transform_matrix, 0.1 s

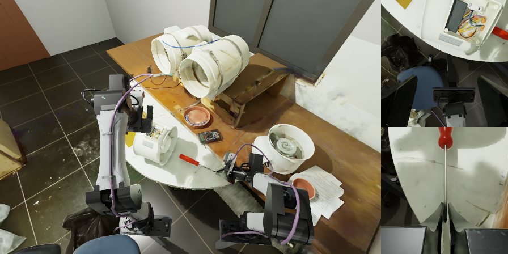R 241 -100 25, 34 86 -38, 93 -38 -2, 5. L 274 254 281, 46 0 -89, 2 -100 2, 87. Camera -120 34 827, 62 2 -78, 6 -100 2
right matrix: 0.160 0.927 0.340 0.241 0.350 -0.376 0.858 -0.100 0.923 -0.019 -0.384 0.025; gripper: 0.005
left matrix: 0.889 0.020 0.457 0.274 0.025 -1.000 -0.005 0.254 0.456 0.016 -0.890 0.281; gripper: 0.087

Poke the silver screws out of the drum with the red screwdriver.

right matrix: 0.158 0.924 0.348 0.243 0.353 -0.382 0.854 -0.099 0.922 -0.012 -0.387 0.024; gripper: 0.000
left matrix: 0.889 0.020 0.457 0.274 0.025 -1.000 -0.005 0.254 0.457 0.016 -0.890 0.281
